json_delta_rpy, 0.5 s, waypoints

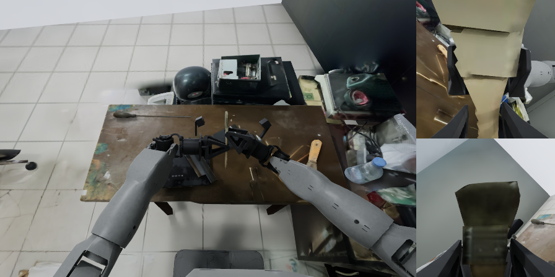R 520 -4 206, 35 87 36, 71 0 -70, 49. L 486 3 168, 1 -100 0, -71 0 71, 32. Base. Head 0 60. Camera 162 58 799, 49 1 -87, 1 -100 0

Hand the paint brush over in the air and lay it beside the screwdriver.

{"right": {"position": {"x": 0.4, "y": -0.2, "z": 0.1}, "rotation": {"roll": 0.0, "pitch": 0.0, "yaw": -0.1}, "grip": 0.72}, "left": {"position": {"x": 0.3, "y": -0.2, "z": -0.6}, "rotation": {"roll": 0.0, "pitch": 0.0, "yaw": -0.1}, "grip": 0.00}, "head": {"pan": 0.0, "tilt": 0.2}}
